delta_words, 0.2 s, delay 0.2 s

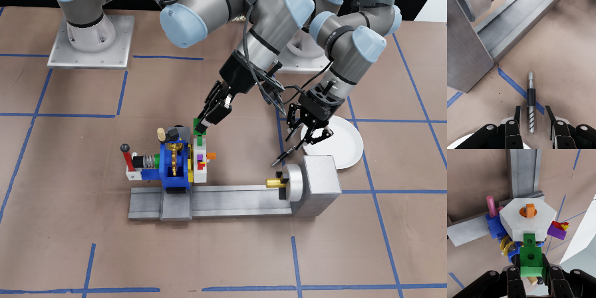R -17 580 389, -56 71 -43, 4 -49 -87, 29. L 235 735 443, -37 87 -34, -67 0 74, 32. Camera 792, 5 87 49, 100 -5 0

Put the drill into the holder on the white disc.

R down 3 near 1 tipaway 0 close 28 L left 7 down 17 near 6 close 1
